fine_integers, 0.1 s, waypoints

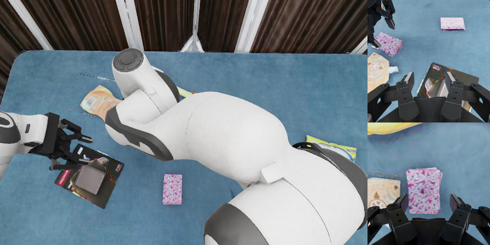R 570 118 51, 1 -1 -100, -40 -92 1, 68. L 424 272 133, 2 -60 -80, -100 -4 0, 52. Camera 232 -8 874, 36 1 -93, 4 -100 1
56991,11810,5132,30674,-6354,200,6770,42430,27191,13294,18891,-18223,6315,5154

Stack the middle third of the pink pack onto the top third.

58171,12649,5026,30717,-6382,-76,6784,42418,27153,13326,18896,-18204,6279,5154
